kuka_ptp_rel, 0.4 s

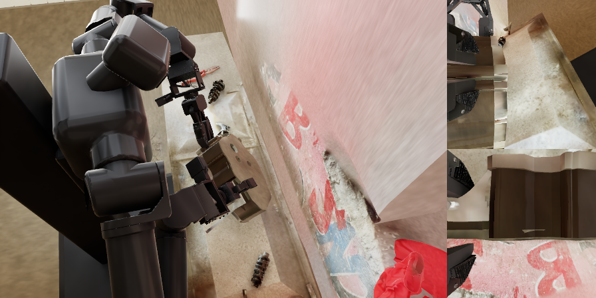R joints 8 -64 52 -161 48 63 32, 294 -130 181, 61 34 -72, 77 -1 64, 60. L joints -23 74 -40 -142 -60 -44 -27, 233 57 223, 10 -69 -72, 50 66 -56, 21. Camera 96 -525 1048, 18 54 -82, 95 -32 0

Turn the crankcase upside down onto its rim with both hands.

R: PTP_REL {A1 11.04, A2 1.43, A3 6.86, A4 10.67, A5 8.72, A6 -6.33, A7 -28.79}
R: GRIP(19.3)
L: PTP_REL {A1 20.05, A2 8.47, A3 -7.82, A4 -8.34, A5 -40.04, A6 23.03, A7 6.79}
L: GRIP(0.0)
